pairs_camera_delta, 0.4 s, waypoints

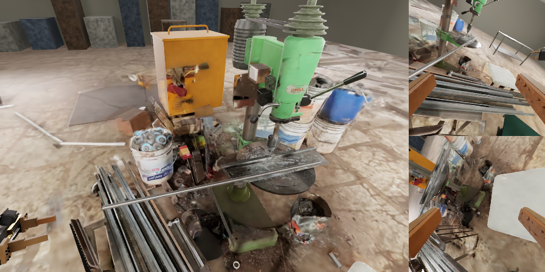R 501 363 273, 9 7 99, 60 79 -11, 72. L -357 207 436, 89 -8 46, 46 12 -88, 72. Base. Camera 622, 2 -82 -57

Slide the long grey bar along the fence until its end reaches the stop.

R: position x=-1 y=+1 z=+0 rotation rx=-0.1 ry=-0.1 rz=+0.0 | L: position x=+0 y=+0 z=+0 | base forward=+19 left=+4 turn_left=-0.7
